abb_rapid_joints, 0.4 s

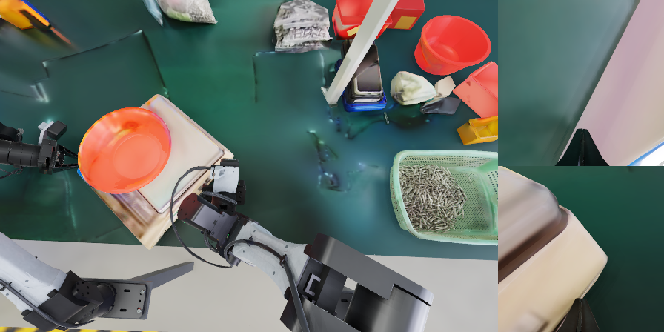R joints 63 121 59 17 50 43, 320 39 39, 89 7 -45, 2 -99 -11, 0. L joints 40 141 105 -87 40 46, 337 446 28, 9 -77 -63, 6 -63 77, 0. Camera 141 -40 617, 32 3 -95, 4 -100 -2
T_ROB_R: MoveAbsJ [63.3,121.1,59.4,17.3,49.9,43.3], vmax, fine, tool0;
T_ROB_R: g_MoveTo 0.0;
T_ROB_L: MoveAbsJ [39.5,140.7,104.6,-87.2,40.4,45.9], vmax, fine, tool0;
T_ROB_L: g_MoveTo 0.0;

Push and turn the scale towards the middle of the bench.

T_ROB_R: MoveAbsJ [57.8,117.2,58.1,23.7,41.8,38.1], vmax, fine, tool0;
T_ROB_L: MoveAbsJ [38.1,139.3,98.7,-89.4,37.8,50.1], vmax, fine, tool0;
